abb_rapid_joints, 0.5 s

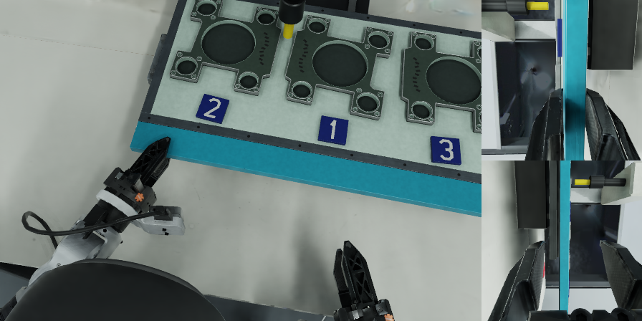R joints 37 -34 -8 -38 -58 -18 -14, 211 -156 118, 92 39 0, -1 1 100, 45. L joints 2 34 -20 -30 65 11 -5, 307 104 113, 94 -34 -1, -1 0 -100, 14. Camera 70 -55 682, 39 9 -92, 21 -98 0
T_ROB_R: MoveAbsJ [37.3,-34.2,-7.9,-37.8,-58.3,-18.0,-13.6], vmax, fine, tool0;
T_ROB_R: g_MoveTo 45.1;
T_ROB_L: MoveAbsJ [2.4,34.2,-19.7,-30.3,65.2,11.3,-4.8], vmax, fine, tool0;
T_ROB_L: g_MoveTo 13.9;

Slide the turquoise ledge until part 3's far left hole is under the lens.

T_ROB_R: MoveAbsJ [38.1,-34.0,-7.6,-37.7,-58.5,-18.5,-13.7], vmax, fine, tool0;
T_ROB_R: g_MoveTo 46.4;
T_ROB_L: MoveAbsJ [13.4,47.5,-4.6,-26.3,49.6,-0.3,7.1], vmax, fine, tool0;
T_ROB_L: g_MoveTo 3.8;
